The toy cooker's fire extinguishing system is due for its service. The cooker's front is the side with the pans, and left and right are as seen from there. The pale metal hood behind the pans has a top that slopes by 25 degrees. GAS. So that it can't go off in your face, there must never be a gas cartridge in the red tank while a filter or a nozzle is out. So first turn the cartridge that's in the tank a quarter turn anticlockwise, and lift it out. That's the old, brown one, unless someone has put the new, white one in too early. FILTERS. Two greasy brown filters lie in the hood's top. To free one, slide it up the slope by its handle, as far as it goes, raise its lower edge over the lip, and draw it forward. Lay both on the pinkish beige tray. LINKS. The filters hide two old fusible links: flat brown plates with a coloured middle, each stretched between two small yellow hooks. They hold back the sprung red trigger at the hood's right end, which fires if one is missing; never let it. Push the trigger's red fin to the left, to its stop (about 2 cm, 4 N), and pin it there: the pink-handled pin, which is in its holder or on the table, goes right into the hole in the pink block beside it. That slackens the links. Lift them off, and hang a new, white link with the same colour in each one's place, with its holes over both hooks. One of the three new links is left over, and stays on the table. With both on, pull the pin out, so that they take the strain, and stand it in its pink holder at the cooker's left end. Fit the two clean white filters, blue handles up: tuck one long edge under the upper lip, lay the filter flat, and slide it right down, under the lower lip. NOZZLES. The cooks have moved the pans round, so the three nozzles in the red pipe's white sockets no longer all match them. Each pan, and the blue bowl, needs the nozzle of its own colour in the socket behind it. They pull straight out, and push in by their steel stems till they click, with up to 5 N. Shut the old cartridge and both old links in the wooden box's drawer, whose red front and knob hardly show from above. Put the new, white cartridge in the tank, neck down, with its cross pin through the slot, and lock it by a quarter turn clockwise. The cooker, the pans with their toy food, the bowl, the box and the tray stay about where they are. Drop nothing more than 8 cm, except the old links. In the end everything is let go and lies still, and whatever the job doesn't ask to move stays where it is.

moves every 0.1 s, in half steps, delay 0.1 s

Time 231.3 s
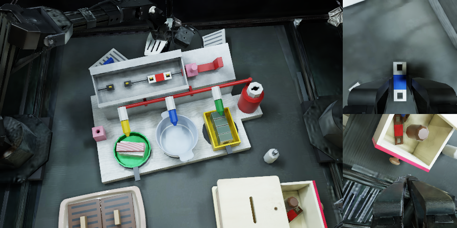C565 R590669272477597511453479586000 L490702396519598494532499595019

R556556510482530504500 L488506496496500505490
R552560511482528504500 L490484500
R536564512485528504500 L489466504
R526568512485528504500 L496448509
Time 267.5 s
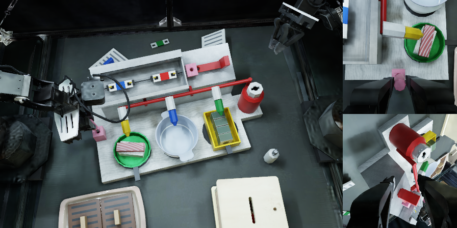C565 R563661372460575448493441420030 L445673323537593506477503597016

R482516554486544502500 L496506502
R482518554488546503500 L499504502
R481518551486546505500 L499506502
R483522550485546504500 L497504500
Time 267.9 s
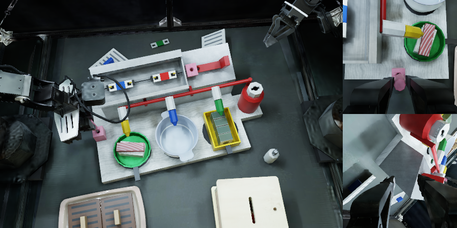C565 R560665381447572455473435429030 L445674323537593505477503597016

R485526544482544504500 L497504500
R483528542482546504500 L499504502
R481528541482546504500 L499504502
R481530541482546504500 L499504502
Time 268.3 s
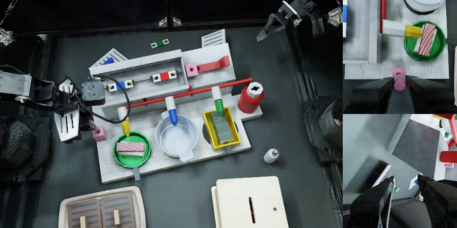C565 R557670389435567464457428446030 L445674323537593505477503597016

R483530540482546507500 L499504502
R479530537484546508500 L499504502
R479532537482546507500
R476534535481546508500 L499504502
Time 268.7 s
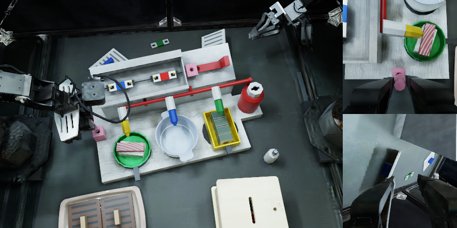C565 R554676396425562476447423465030 L445674324536593505477503597016

R476532532483544510500
R483518520488532506500
R482516517488528506500
R479516511490526507500
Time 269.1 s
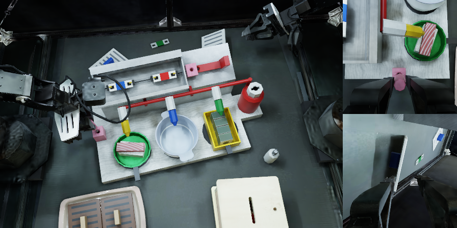C565 R551681401419558489444419483030 L444674324536593505477503597016

R480518510490524507500
R482512507492518504500
R485510504494516505500
R485508504494516505500
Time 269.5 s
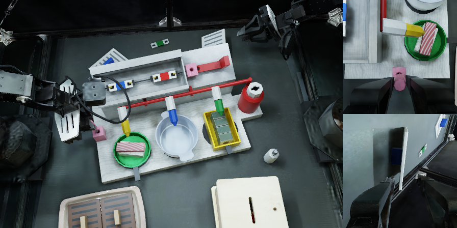C565 R548684403417555497445417494030 L444674324536593505477503597016

R484508501494516505500
R483506502494514505500
R488502499495510504500
R490502497498508503500
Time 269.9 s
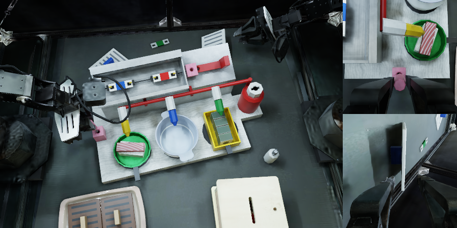C565 R546686404416554501446416501030 L444674324536593505477503597016

R491502498498508503500
R492500497
R495500496
hold
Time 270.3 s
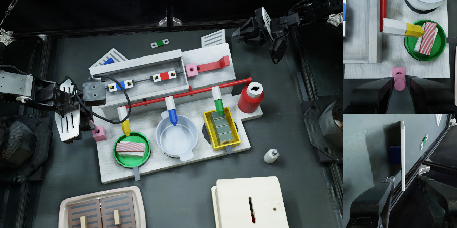C565 R546686404416553503447416502030 L444674324536593505477503597016

R497498498
R497498498
R495496496
R497498498
R498498496
R498498496
R497496498
R497496498
R497496498
R497498498
R498496496
R498498496
R498496499
R498496496
R498496496
R497498498
R497496498 L501506498500498503490
R497496498 L504512501501498506490
R497496498 L504518501
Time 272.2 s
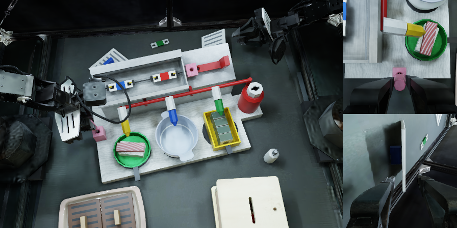C565 R545686404416553503447415503030 L444676324534594506476502597016

R497496498 L506520499
R498498496 L504522498
L500524497
L497522498501502498490
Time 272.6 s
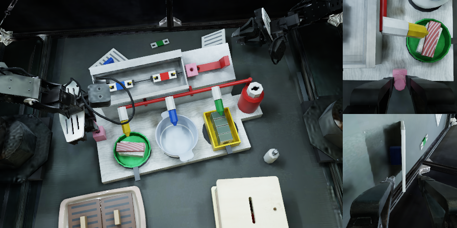C565 R545686403415553503447415503030 L446678324534594506476502597016

R497496500 L497522498
L497522498
L497522498
L495516496
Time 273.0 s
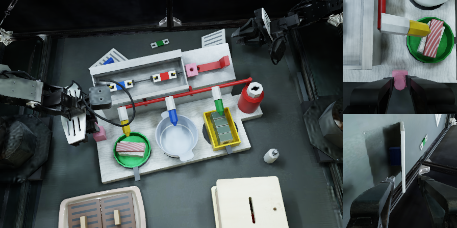C565 R545686403415553503447415503030 L446680324534594506476502597016

L495512496
L495506496
L497502498
L495502496
L495504496
L495502496
L497502498
L495504496
L495504496
L495502496
L497502498
L495504496
L495502496
L497502498
L495502496
L495502496
R483514502500498500500 L495502496498500499517
R466526502 L497504498500500500517
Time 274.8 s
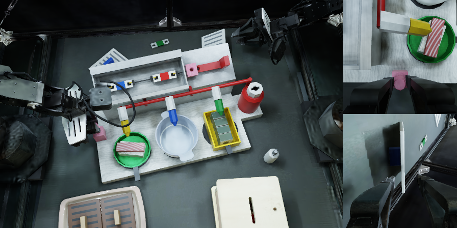C565 R545686403415553503447415503030 L446681324534594506476502597019

R453536502 L497504498500500500514
R449540501 L495504496
R462532504 L495488496
R473524502 L494470498
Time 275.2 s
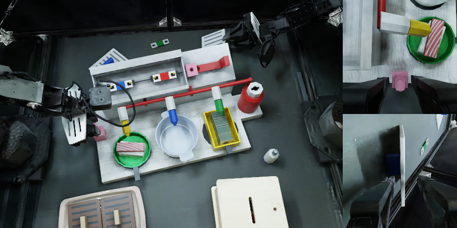C565 R536691403415552502448415502030 L445680324534594507476502597033

R489516504498500499470 L497456498
R496512505498500499470 L500450497
R500510503500500497484 L501436498497500500500
R500506503500500497495 L498424499498496503500
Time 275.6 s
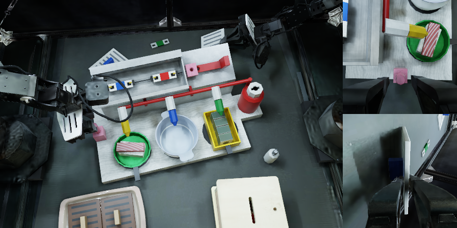C565 R535692404415553502447415502006 L445670324533594506475502597033

R500506503498500499495 L498440499
R500504503498500499495 L498438503499494502500
R500506500 L500428507498492503500
R500504500 L500418510498490503500
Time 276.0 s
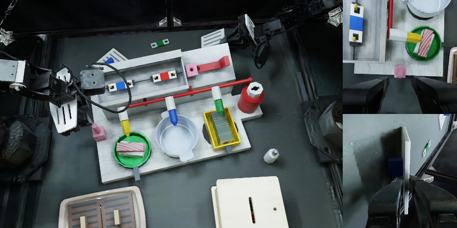C565 R535693404415553502447415502006 L445660325531595506473503596033

R499506502 L498438509496492502500
R499506502 L497438510496492502500
R499506502 L497430518498490503500
R499504502 L497420520498490503500
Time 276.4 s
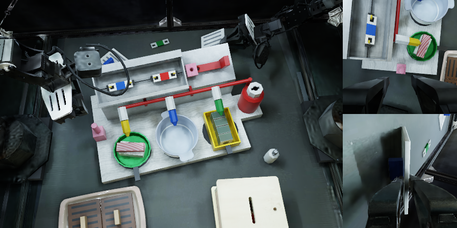C565 R535693404415553502447415502006 L444647327529596506466504594033

R500506500 L498442513498494503500
R502482501 L495428526496492505515
R503458502 L493406542497490508515
R502436501 L488400572497484508509
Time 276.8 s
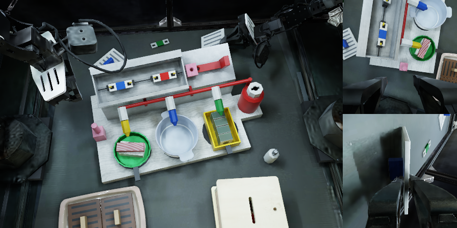C565 R535689403416554501446416504006 L444632333525597506460504592047

R502426504 L485408589496484509500
R502434504 L485450592495484506500
R502442504 L488486586495488506500
R502448507 L490506580496490505500
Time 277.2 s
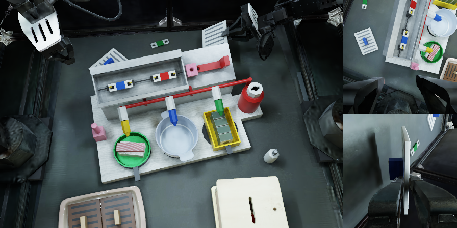C565 R535680403416554500446416504006 L441624348520598506453504588048

R502462507 L494504551498494503500
R502478507527486501495 L495520546499494502500
R503490510552472501495 L495538546498494503500
R501492508564464501495 L492552560496490505500
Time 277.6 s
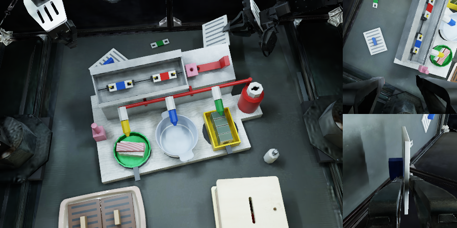C565 R535676403416554501447418479006 L440628360518598507448504585048

R506496509544476501495 L491544541496492505500
R506498509543476500495 L493550535496494505500
R505498506554470498495 L492560537496494505500
R505500506561464499495 L490572543495492506500
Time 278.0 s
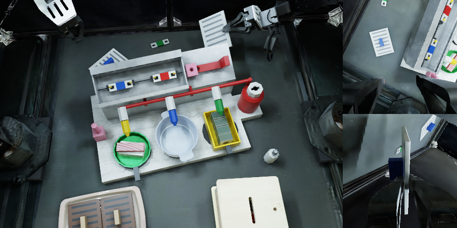C565 R534675403415553501454428448006 L439635366516599506444504583048

R505502506544476498495 L491554531496492505500
R505502506544476498495 L492556527496494505500
R505502506554468498495 L493564530496492505500
R507502508561464499495 L491576536495490506500
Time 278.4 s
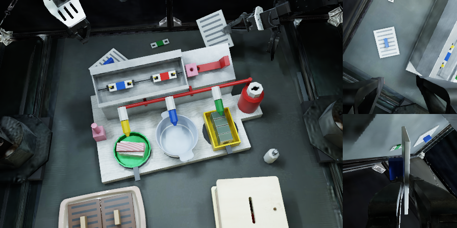C565 R534675402415553501470454416006 L438647374512599505439504579048

R507504508544474498495 L491556526498494503500
R506504509544474498495 L490558523498494503500
R504504508554468498495 L492566524496494505500
R504502508562464497495 L491578528495492506500
